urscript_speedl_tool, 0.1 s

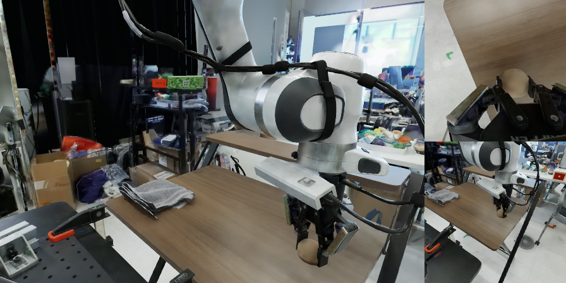R 183 324 406, -3 100 -2, -46 1 89, 43. Camera 373, 0 27 96, 100 0 0

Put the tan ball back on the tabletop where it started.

speedl(in_tool([0.002, 0.000, 0.034, 0.00, 0.00, 0.00]), a=5)
rq_move(245)
